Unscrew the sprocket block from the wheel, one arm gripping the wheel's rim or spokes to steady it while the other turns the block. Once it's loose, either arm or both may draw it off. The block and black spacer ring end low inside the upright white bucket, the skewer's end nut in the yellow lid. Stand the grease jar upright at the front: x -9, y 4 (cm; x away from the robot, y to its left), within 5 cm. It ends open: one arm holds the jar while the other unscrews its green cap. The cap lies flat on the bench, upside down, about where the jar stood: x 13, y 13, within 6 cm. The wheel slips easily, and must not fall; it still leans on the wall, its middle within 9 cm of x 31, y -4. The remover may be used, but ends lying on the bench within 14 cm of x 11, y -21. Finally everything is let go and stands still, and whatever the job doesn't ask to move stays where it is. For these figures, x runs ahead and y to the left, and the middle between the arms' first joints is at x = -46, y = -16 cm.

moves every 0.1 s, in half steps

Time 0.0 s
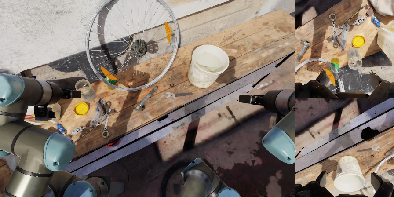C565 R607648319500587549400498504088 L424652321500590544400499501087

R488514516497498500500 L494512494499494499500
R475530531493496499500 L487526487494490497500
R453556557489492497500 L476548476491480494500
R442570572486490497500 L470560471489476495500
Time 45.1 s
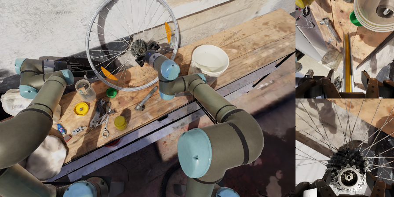C565 R494678408456546577433540438069 L428690379587542526456545578055

R500502500500500500490 L530518509499500499486
L528518508499500499493
R500500500500500500493 L520514505500500500490
R500500500500500500495 L514512505500500500495
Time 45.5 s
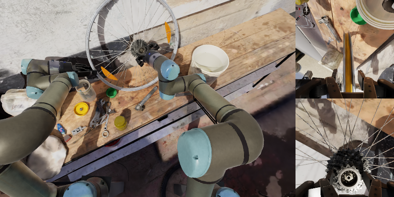C565 R494679408456546577433540438062 L433692381587541525456545578042

R500500500500500500460 L509508503499500501494
R501500496500500500460 L506508503
R503498497500500500460 L503506500
R503498497500500500460
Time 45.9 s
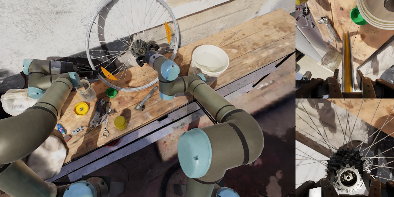C565 R494679407456546577433540438061 L434693381587542525456545578038

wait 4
R501496499 L500500500
R500494497
R500494497 L501500499
R499494499 L501500499500500500462
R500494500 L501500499499500499462
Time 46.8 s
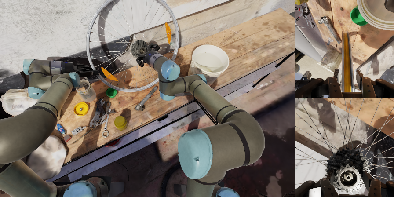C565 R494679407456546577433540438061 L434693381587542525456545578031

R500494500 L500498500500500500462
R500494500 L500498500500500500476
R500494500506496494490 L500498500501500499476
R500494500508492489490 L500498500501500499476
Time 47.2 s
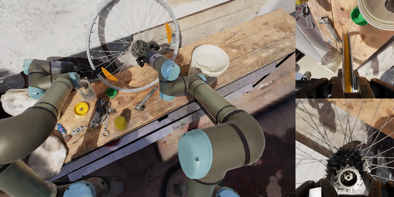C565 R495679407456546577434542437061 L434693381587542525456545578025

R500494500517484474490
R499494499521478464490
R499496499529472450490
R499496499532468444490
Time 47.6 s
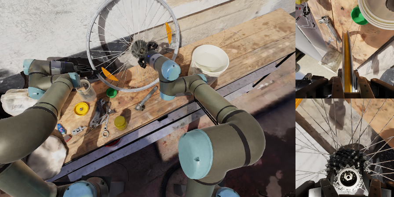C565 R495679407456546577456564437061 L434693381588541525456545578025

R499496501537462439490
R499496501539460434490
R499496501540458433490
R499496501541460431490
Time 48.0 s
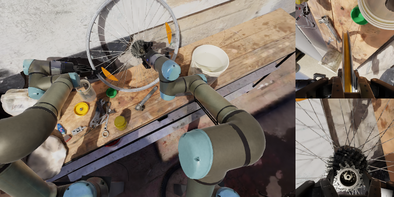C565 R494678407456546577502586450061 L434693381588541525456545578025

R499496501540460433490
R499496501541460431490
R499496501537462436490
R499496501536464440490
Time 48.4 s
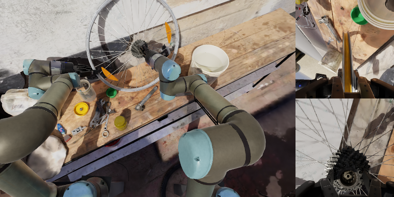C565 R494678407456546577548585477061 L434693381588541525456545578025

R500496500525474457490
R501494499518482470490
R503494494510492484490
R503492494506494491490
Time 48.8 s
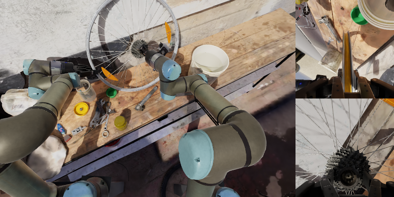C565 R495678406456546577565576492061 L434693381588541525456545578025

R503494497
R501496499
R500496500
R500496500
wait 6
R501494499
R504494496
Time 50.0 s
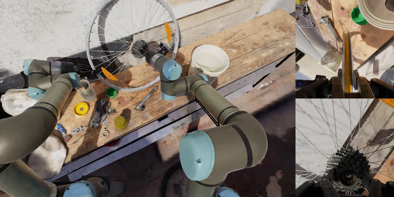C565 R495677406455546577565576493061 L434693381588541525456545578025

R512484479
R522484463
R530480449
R532480447
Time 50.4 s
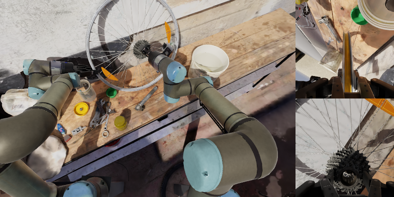C565 R499672400455545577565576494061 L434693381588541525456545578025

R539482448494500497490 L500500500500500500526
R547484454491500494490 L500500500500500500526
R577494466480498486490 L486492495500500500538
R600502477469498481490 L470484491500500500531
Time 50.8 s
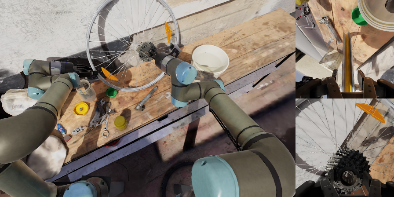C565 R509669392457552574569572489061 L433693380588541525456546577049

R631510485459496474490 L452472484500500500519
R640508488454496472490 L443464481501500501507
R651514493454494470490 L446464481
R648516499453494471460 L453468485
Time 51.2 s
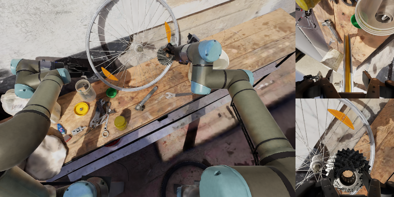C565 R534669391467577555580554474060 L424688377587542525456546577062

R644524506457494472460 L474480492
R636526512460496475460 L489488497
R628536521466496478490 L499496501
R625536526467498479490 L499496501
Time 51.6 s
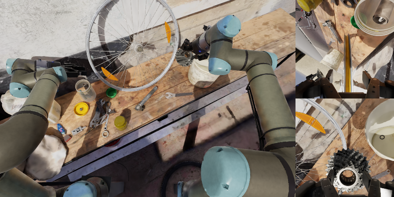C565 R558672394478591535588534467060 L421687376587542525456546577062

R622542532469498481490 L499496501
R621542534469498481490
R618546536470496482490
R617546538471496483490
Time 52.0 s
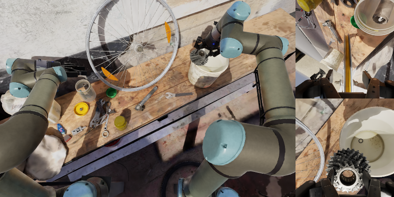C565 R580678401489598518592517464060 L421687376587542525456546577062

R614546538471498483490
R612544536471498483490
R594538530476498488490
R575534523479498490490
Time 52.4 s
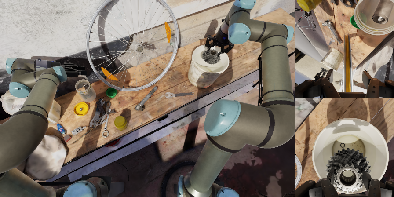C565 R599683408498600504593503464060 L421687376587542525456545577062

R538522509487500496490
R516516501493500499490
R500510494
R499508496
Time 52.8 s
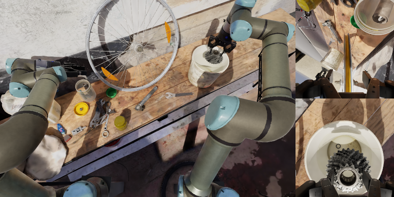C565 R602685409499600501593501464060 L421686376587542525456545578062

R500506494
R500506494
R500506494
R499506496
R499506496
R500506497
R500506497
R500506497
R500506497
R500506497
R500528497
R500550497
R500592497
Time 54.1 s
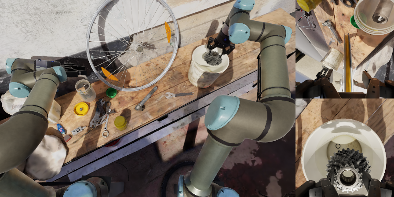C565 R602690409499600501593501464060 L421686376587542525456545578062

R499612499
R499636499
R500642500
R499644499
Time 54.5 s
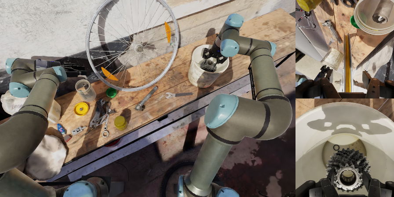C565 R602712409499600501593501464060 L421686376587542525456545578062

R499640499
R497624497
R499608496
R499586496
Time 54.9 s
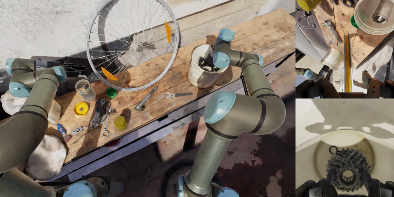C565 R602732410499600501593501464060 L421686376587542525456545578062

R499578496
R499552496
R498534493
R498514493499500499517
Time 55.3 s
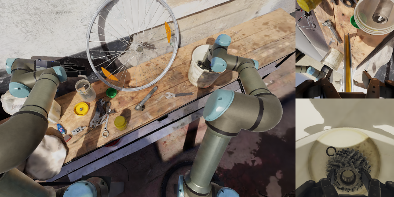C565 R602739410499600501593501464060 L421686376587542525456545578062

R500512494499500499517
R499484496497500500517
R499458496497500500513
R499412496
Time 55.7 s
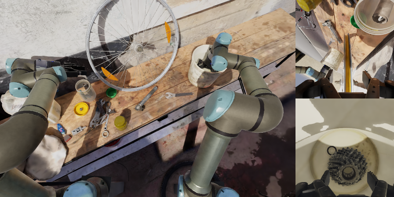C565 R602735410500600500593501464076 L421686376587542525456545578062

R499386496
R499358496
R499352496
R499354496
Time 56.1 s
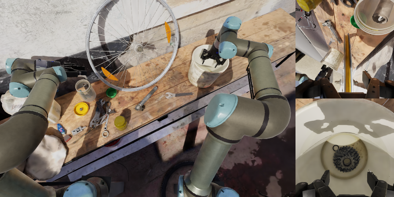C565 R602709410500600501593500464076 L421686376587542525456545578062

R499362496
R499392496
R500418497
R499462496
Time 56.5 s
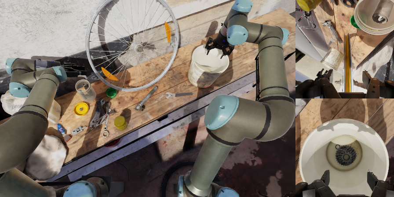C565 R602690410500600501593500464076 L421686376587542525456545578062

R499486496
R499506496
R499506496
R499506496
R499506496
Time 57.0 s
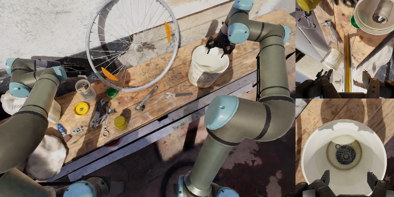C565 R602689409500600500593500464076 L421686376587542525456545578062

R500504497
hold
hold
hold
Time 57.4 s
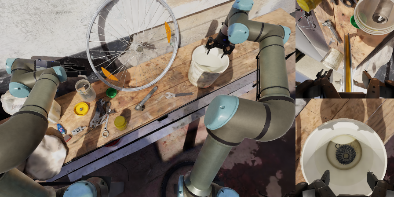C565 R602689409500600500593500464076 L421686376587542525456545578062

hold
hold
hold
hold
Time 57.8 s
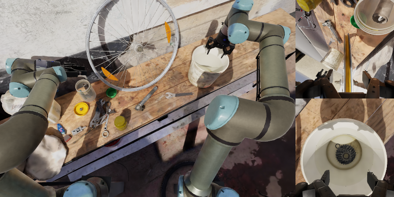C565 R602689409500600500593500464076 L421686376587542525456545578062

hold
hold
hold
hold
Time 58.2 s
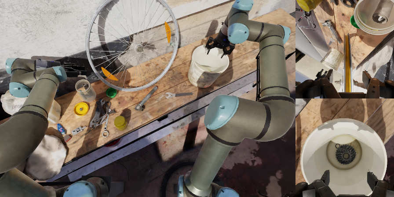C565 R602689409500600500593500464076 L421686376587542525456545578062

hold
hold
hold
hold
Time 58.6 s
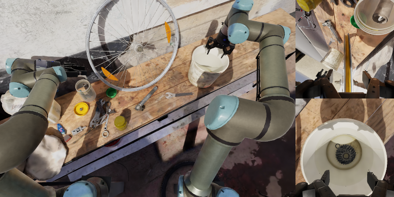C565 R602689409500600500593500464076 L421686376587542525456545578062

done
